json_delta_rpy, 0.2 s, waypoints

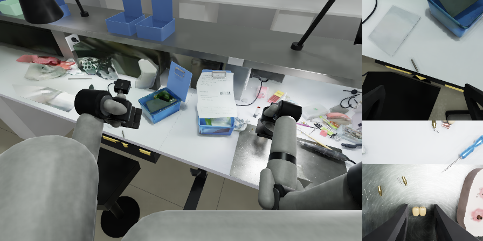R 549 -296 17, 38 -16 -91, -38 -92 0, 30. L 510 263 160, 61 10 -79, -6 -98 -18, 89. Base. Camera 65 61 605, 70 0 -72, 0 -100 0

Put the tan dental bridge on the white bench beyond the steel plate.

{"right": {"position": {"x": 0.8, "y": 3.0, "z": -0.2}, "rotation": {"roll": 0.4, "pitch": -0.1, "yaw": 0.1}, "grip": 0.28}, "left": {"position": {"x": 0.0, "y": -0.1, "z": -0.1}, "rotation": {"roll": -0.1, "pitch": 0.0, "yaw": -0.1}}}
